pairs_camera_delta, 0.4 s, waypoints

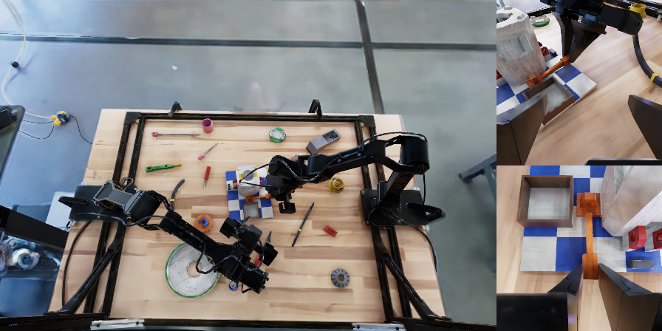R 83 103 1049, -49 43 76, -12 -90 43, 13. L 32 199 963, 46 -46 76, 82 54 -17, 79. Camera 1024, 1 -42 -91

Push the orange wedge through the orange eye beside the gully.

R: position x=-10 y=+1 z=-1 rotation rx=-0.1 ry=+0.1 rz=+0.2 grip=-13 | L: position x=+0 y=+0 z=+0 grip=+1
